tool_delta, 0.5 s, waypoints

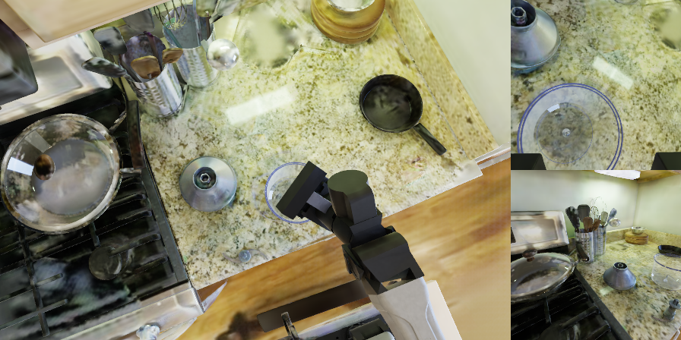R 127 735 121, -35 76 55, 57 -29 77, 26. Camera 903, 0 97 23, 100 0 0

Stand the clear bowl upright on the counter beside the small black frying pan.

R502420480513495504501
